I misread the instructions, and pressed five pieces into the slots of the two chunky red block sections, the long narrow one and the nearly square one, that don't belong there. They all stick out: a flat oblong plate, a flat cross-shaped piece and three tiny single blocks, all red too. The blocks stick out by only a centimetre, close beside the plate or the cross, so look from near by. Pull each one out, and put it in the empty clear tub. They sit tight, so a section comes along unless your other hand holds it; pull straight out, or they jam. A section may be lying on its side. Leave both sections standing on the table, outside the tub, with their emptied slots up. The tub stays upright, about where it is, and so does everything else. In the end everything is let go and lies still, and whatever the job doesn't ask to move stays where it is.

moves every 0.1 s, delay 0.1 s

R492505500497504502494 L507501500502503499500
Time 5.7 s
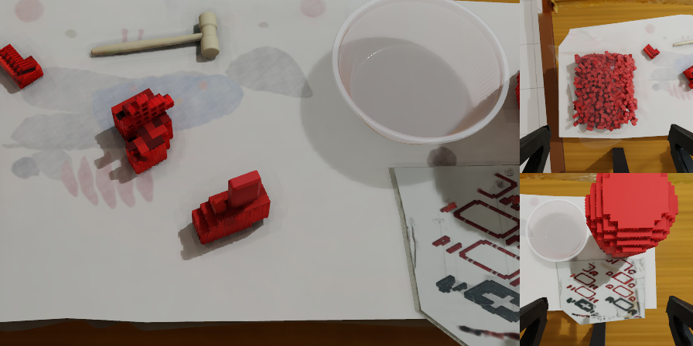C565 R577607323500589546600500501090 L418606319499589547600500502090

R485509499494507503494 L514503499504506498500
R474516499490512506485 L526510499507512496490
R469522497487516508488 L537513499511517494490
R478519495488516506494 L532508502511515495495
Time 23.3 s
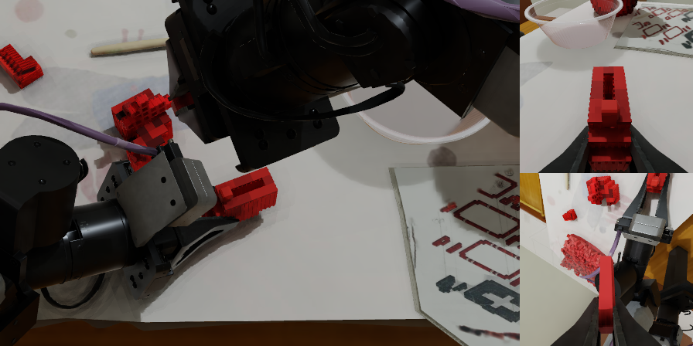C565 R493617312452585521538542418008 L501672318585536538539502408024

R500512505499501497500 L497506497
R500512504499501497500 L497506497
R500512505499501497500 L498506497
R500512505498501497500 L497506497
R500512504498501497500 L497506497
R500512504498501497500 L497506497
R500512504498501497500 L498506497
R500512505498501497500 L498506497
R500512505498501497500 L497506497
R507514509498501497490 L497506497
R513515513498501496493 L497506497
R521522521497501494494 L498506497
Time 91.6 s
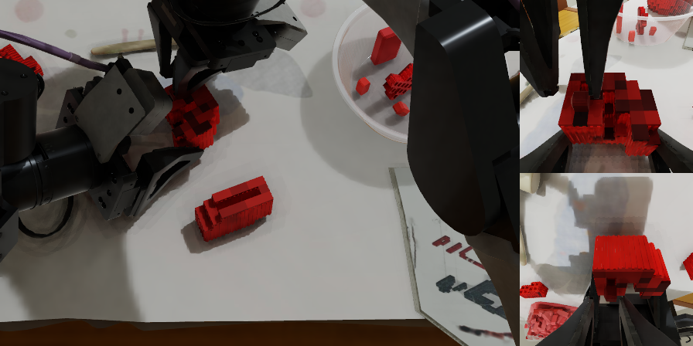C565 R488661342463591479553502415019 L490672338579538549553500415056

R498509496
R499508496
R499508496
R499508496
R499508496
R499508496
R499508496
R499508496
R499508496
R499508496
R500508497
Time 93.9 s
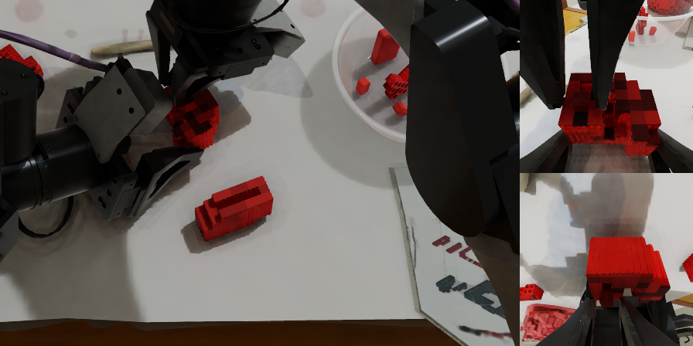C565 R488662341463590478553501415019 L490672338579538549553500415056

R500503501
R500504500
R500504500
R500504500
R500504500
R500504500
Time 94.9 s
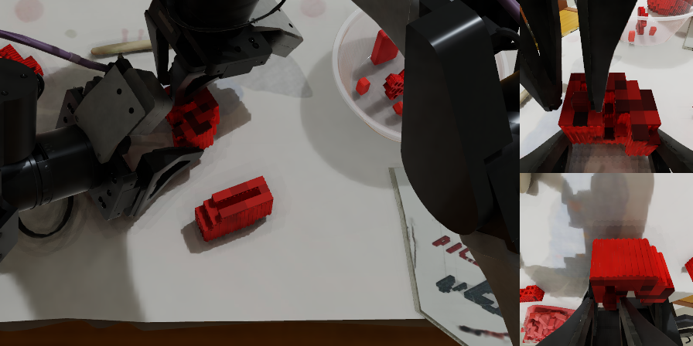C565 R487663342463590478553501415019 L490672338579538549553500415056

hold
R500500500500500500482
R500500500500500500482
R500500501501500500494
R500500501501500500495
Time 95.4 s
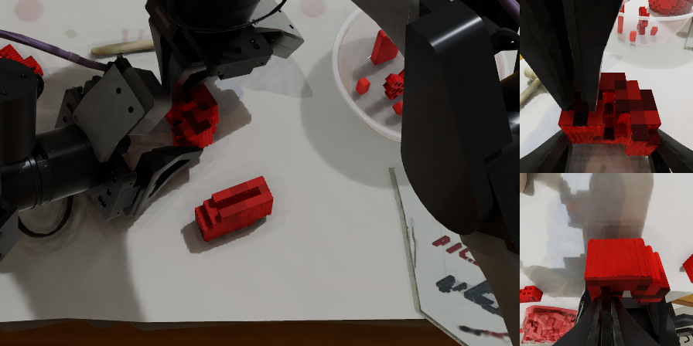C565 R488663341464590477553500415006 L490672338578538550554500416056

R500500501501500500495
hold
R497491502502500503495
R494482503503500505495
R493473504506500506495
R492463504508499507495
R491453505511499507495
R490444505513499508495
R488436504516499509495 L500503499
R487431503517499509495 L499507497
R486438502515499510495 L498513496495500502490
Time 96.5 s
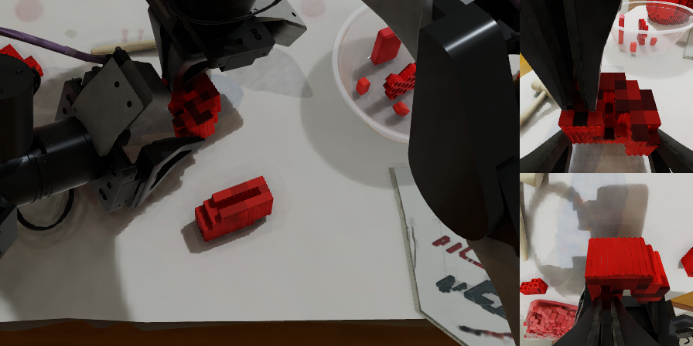C565 R488658342465592482554504416006 L491668339579533551553504415056

R486446501512499510495 L497519493492500503490
R485452500509499511495 L497525492490500504490
R485455500508499511495 L496528491489500505490
R485455500508498511495 L496528491489500505490
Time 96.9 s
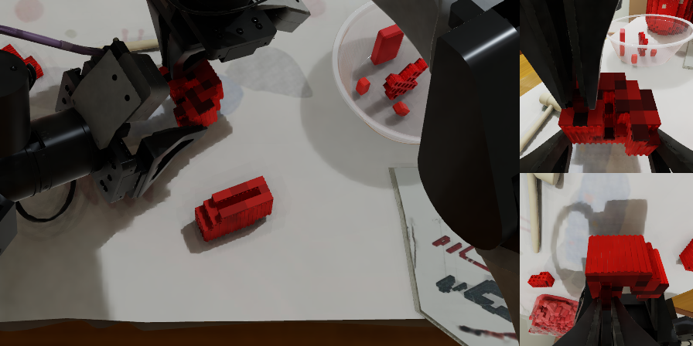C565 R488655342466593486553507416006 L491665340580529552553506415056

R485455500508498511495 L496527491489500505490
R485455500509498511495 L496527492489499505490
R485456501509498511495 L496527492489499505490
R485456501509499512495 L496527492489499505490
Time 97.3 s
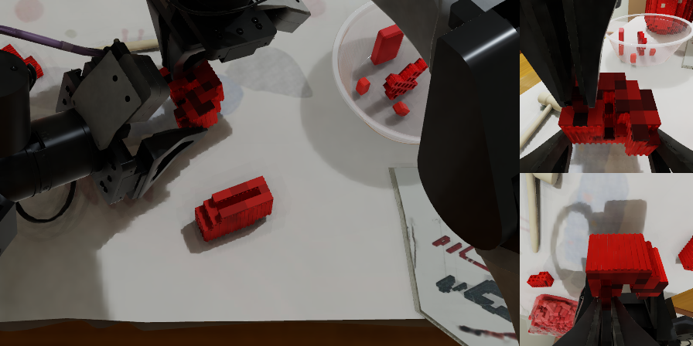C565 R488655342466593486553506416006 L491665340580530552553506415056

R485456501509499512495 L496526492489499504490
R485456501508499512495 L496526492490499504490
R486458501508498511495 L496524493490499504490
R492469502506499507495 L497517496494499503490
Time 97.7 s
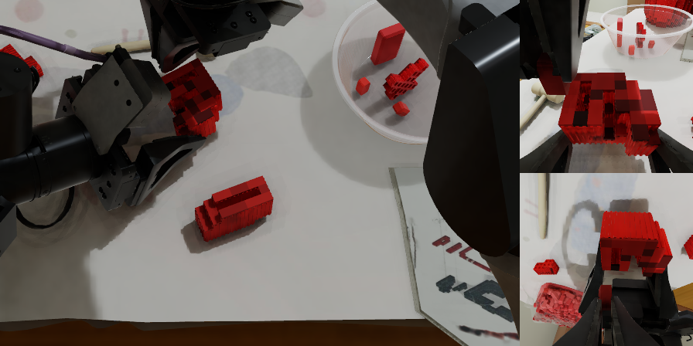C565 R486650342461591488554511416006 L491668339580534550552502415056

R496478503505500504495 L498514498496499502490
R498481503505500503495 L498511499497499502490
R498482502504500503495 L498510499
R499482502504500503495 L498510499
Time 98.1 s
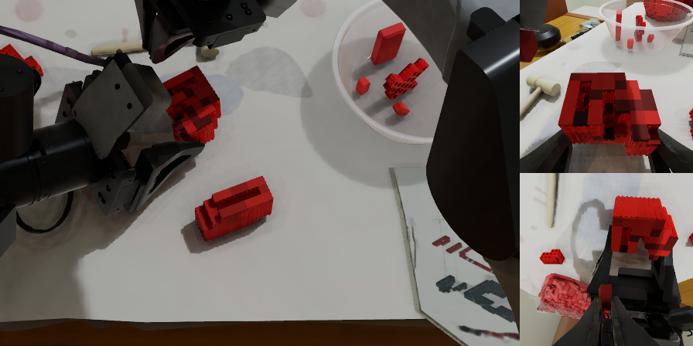C565 R485648342459591489554514417006 L491669338579536549552501415056

R499482502504500503495 L499509500
R499483502504500503495 L499509500
R499483502504500503495 L498508500
R499483502504500503495 L498508500
R498483502504500503495 L499508500
R499483502504500503495 L499508500
R499483502504500503495 L499508500
R499483502504500503495 L499508500
R499483502504500503495 L499508500
R499483502504500503495 L499508500
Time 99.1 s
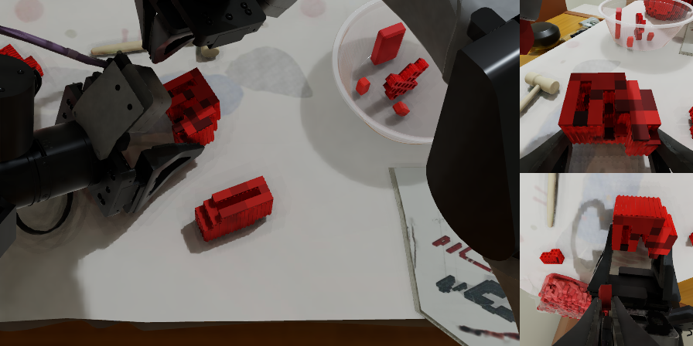C565 R485647342459591489554514417006 L490670338579537549552500415056

R499485502504500503495 L499506501
R499489502503500502495 L499503501
R499496502
R499502502
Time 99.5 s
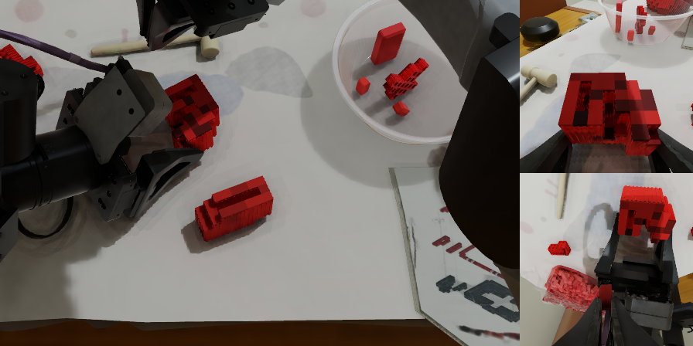C565 R484643342457590492553518417006 L490672338579538549553499415056

R499503502
R499503502
R499503502
R499503502
R499503502
R499503502 L500498501
R499503502 L500498501
R499503502 L500498501
R500503501
R508504504 L500502501
R517505506 L500505501500500501490
R531503506500501495495 L500508501500500502490
R544501504499501492495 L500507502
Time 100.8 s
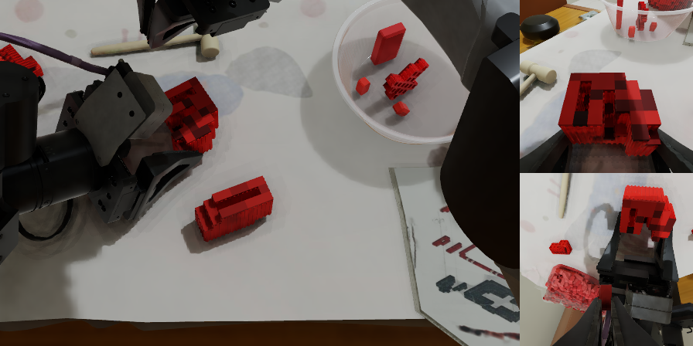C565 R485643343457590492554518418006 L490673337578539549553499415056

R549497503500501490495 L501506502500500502490
R552499499500500488495 L502504503
R554505496499500486495 L502503503
R555510495498500485495 L502504503
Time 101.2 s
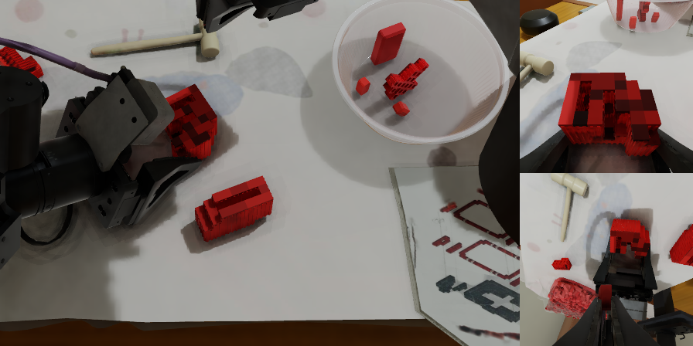C565 R497641345462592494553517417006 L490676337577541548553500415056

R543511496498500488495 L501503502
R543514496498499488495 L501502502
R544517496499499488495 L501503501
R550520496499499487495 L501504501
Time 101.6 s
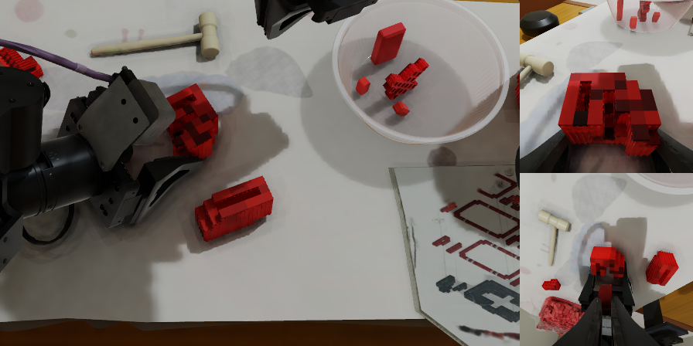C565 R508643345470595494553512416006 L490676338577541549553500415056

R540515498499500490495 L501504501
R539517501501500490495 L501504501
R539521501501499490495 L500504501
R545526499500500488495 L500504501
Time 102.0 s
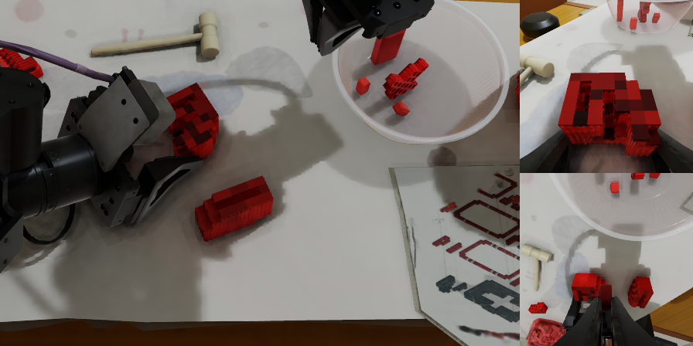C565 R521649344479597492554505416006 L490676338578540549553501415056

R534519500500499490495 L500504500
R531524502501500491495 L500504499498500501535
R527530501501499492495 L500504499498500501535
R524540499500499494495 L500504499498500501530
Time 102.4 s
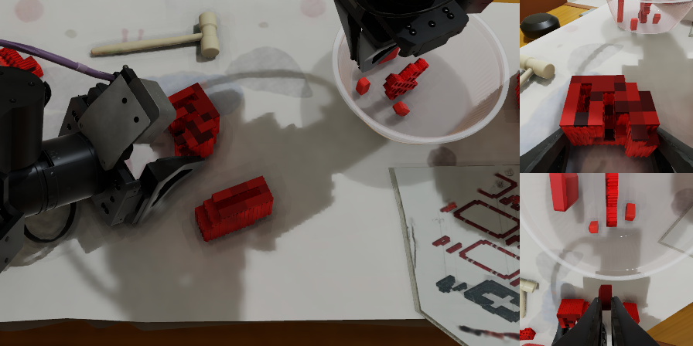C565 R529654345485599493553502415006 L490676338578540549553501415059

R519544500501499495495 L500505499
R515539503501500497495 L500505499
R513535503501500497495 L499505499
R510526503 L495498496
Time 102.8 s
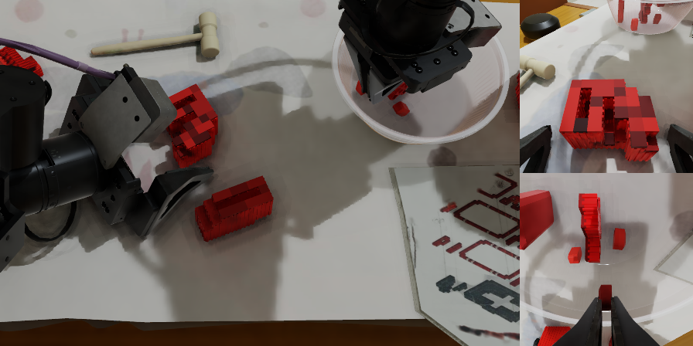C565 R533665344488599493554501416006 L490676338578540549553501415089

R509522500499500497495 L492493493
R509520497497500496514 L487484489
R510519495496500496514 L484476486
R511518493495500496511 L479468490
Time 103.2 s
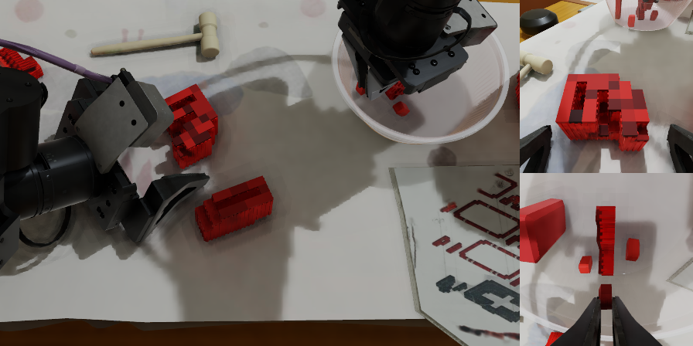C565 R533667346487599497555505416013 L489675336577542548553500415089

R511517491495500496500 L476466491
R511510491495500495500 L472468491
R511504491494501495500 L470469489498502499500
R511501491495501496500 L476477489497503499500
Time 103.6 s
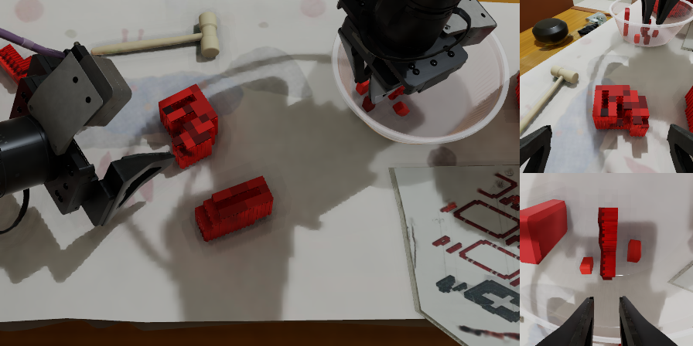C565 R533667346487599497555505417019 L481663337576540551555503417089

R510486492495501496500 L483485487496504499500
R510473492496501496500 L488490487495504499500
R509472493497501496500 L492492490496504499500
R511474479497501496500 L495490494499503499500
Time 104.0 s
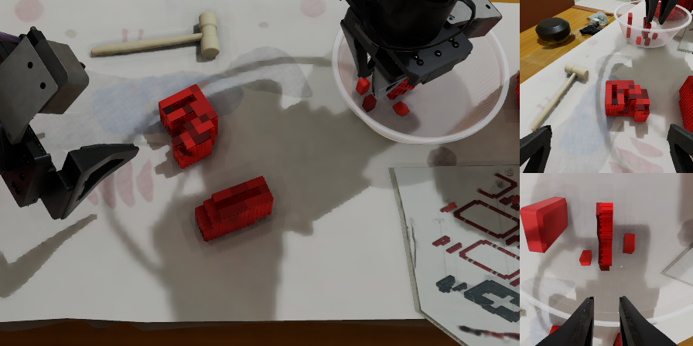C565 R533663346488599496555503416019 L474659335576541550555501416089

R512477463496501496500 L499490496500503499500
R513480456495501496500 L500490498
R511483457495501496500 L500488500502502498500
R508489463495501496500 L500487501503501498500
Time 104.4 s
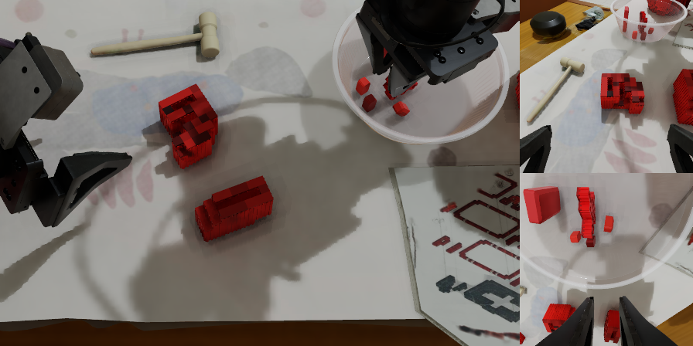C565 R535653339487599497555505416019 L474660333576544548553499415089

R507495467495501496500 L500486502503501498500
R508499471494501496500 L500486502503501498500
R508500475495501496500 L500486502503501498500
R508500480495501496500 L500486502503501498500
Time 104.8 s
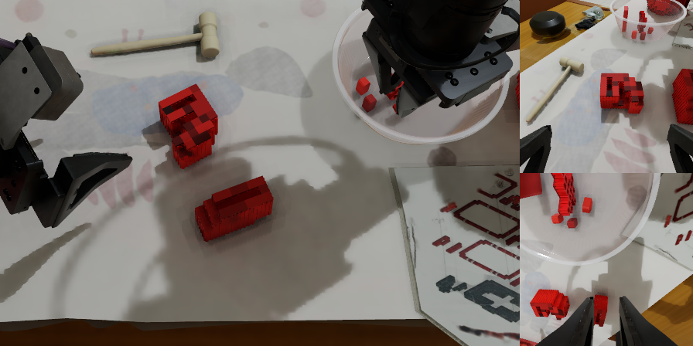C565 R535649332488599497555504417019 L474660333576544547553499415089

R507501481495501496500 L500486502503501498500
R507501481495501496500 L500488502503501498500
R507501480496501496500 L499493501
R507501480496501496500
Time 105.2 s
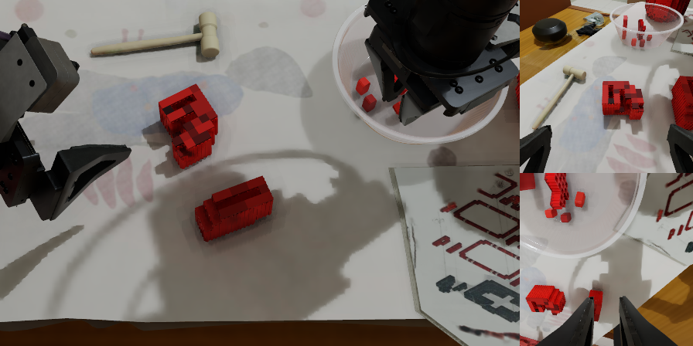C565 R535648329488599496555504417019 L474657334577541548553500415089

R507501482496502496500
R507503486496502496500
R508505488495501496500
R508507488495501496500
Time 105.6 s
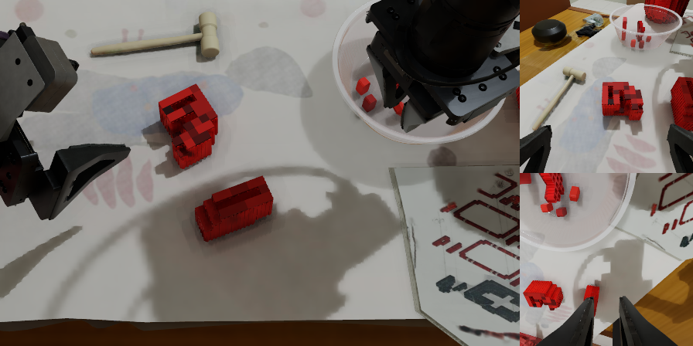C565 R535646327487599497555504416019 L474656334578541548552500415089

R507507489495501496500
R507507489496501496500
R507506490496501496500
R507506490496501496500
R507506490496501496500
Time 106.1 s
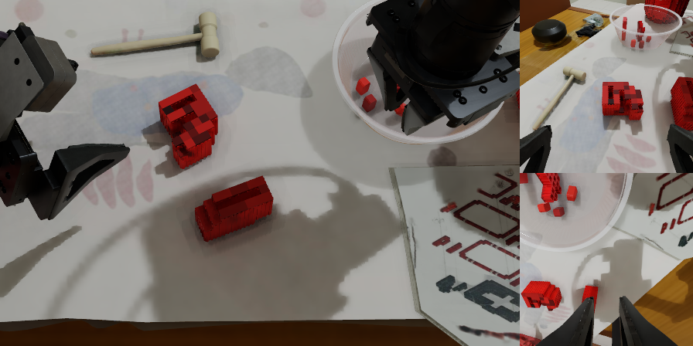C565 R535646327488599496555504416019 L473656334578541548552500415089

R507506490496501496500
R507506490496501496500
R507506490496501496500
R507506490496501496500
R506504492496501497500
R504502495498500498500
R503501497
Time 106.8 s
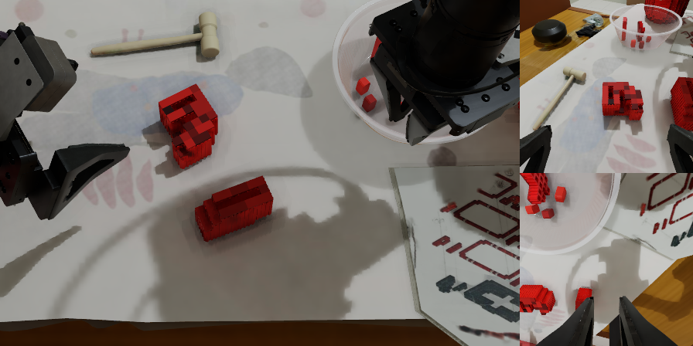C565 R536647325490599494554500416019 L473656334578541548552500415089

R502501499
R502501499
hold
hold
